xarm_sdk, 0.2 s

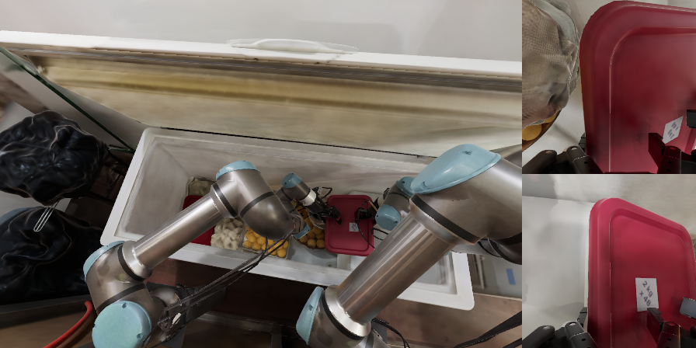R 428 -399 387, -23 17 -96, 2 99 17, 67. L 419 -277 337, -39 -73 -56, 1 -61 79, 69. Camera 182 -47 1456, 36 12 -92, 15 -99 -7
right.set_servo_cartesian([427.5, -399.1, 386.5, 170.0, -13.5, -179.0])
right.set_gripper_position(648)
left.set_servo_cartesian([419.0, -277.1, 337.1, 125.3, 14.2, -18.3])
left.set_gripper_position(668)

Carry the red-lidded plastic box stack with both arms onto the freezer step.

right.set_servo_cartesian([424.8, -408.9, 378.8, 169.9, -14.0, -179.0])
right.set_gripper_position(297)
left.set_servo_cartesian([419.5, -295.4, 334.1, 124.7, 13.4, -18.9])
left.set_gripper_position(286)
